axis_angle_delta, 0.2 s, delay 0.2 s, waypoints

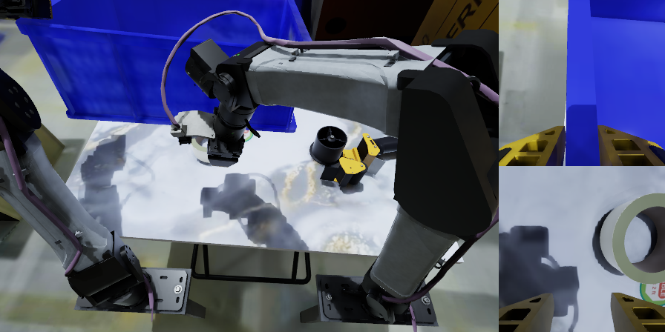R 267 82 116, 13 31 -94, 98 7 16, 39. L 436 429 311, 61 1 -79, 5 -100 3, 21. Camera -61 -1 562, 54 3 -84, 4 -100 -1

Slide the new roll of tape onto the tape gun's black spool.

right position: 2.6 2.6 -0.9; rotation: 0.36 -0.87 -0.33 3.5; gripper: 3.8
left position: 0.7 0.5 -2.9; rotation: -0.36 0.93 0.00 6.0; gripper: 0.0
